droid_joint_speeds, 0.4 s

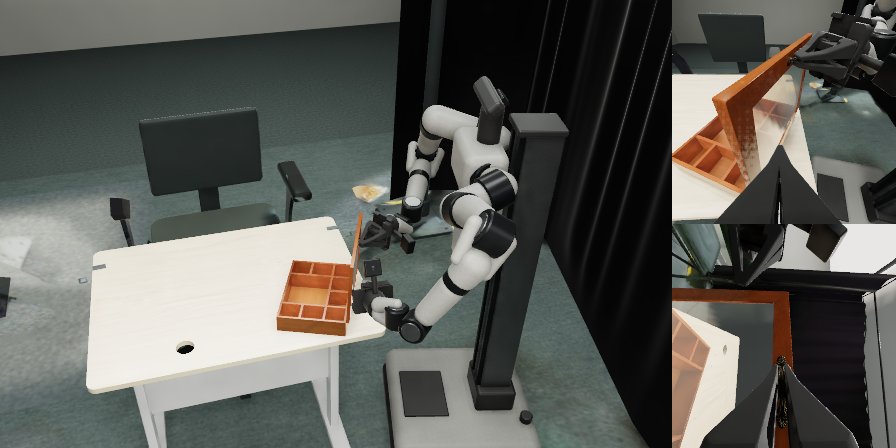R joints -12 50 -76 -136 -83 26 6, 357 99 229, 64 76 6, -10 1 99, 7. L joints 18 120 -18 -124 67 -53 -50, 359 217 183, 21 -95 -24, -98 -22 0, 0. Torso joints 549. Base. Camera 451 1502 1254, -1 -83 -56, -100 2 0

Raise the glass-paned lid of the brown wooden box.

[0.04, -0.02, -0.09, 0.07, -0.24, 0.06, 0.08, 1.00, 0.00, 0.00, 0.01, -0.01, -0.01, 0.02, 0.01, 1.00, 0.000, 0.000, 0.000, 0.000]
